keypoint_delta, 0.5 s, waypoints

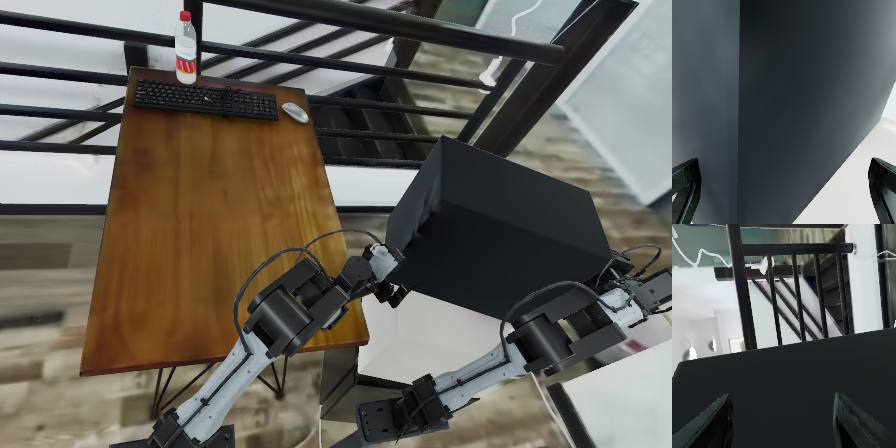R 801 566 531, 13 26 96, -6 97 -25, 59. L 378 718 504, 87 0 50, 50 -11 -86, 98. Camera 846, 22 75 63, 96 -28 0

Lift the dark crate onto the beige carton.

R534498502455485503445494506 L572477451498487500499485500
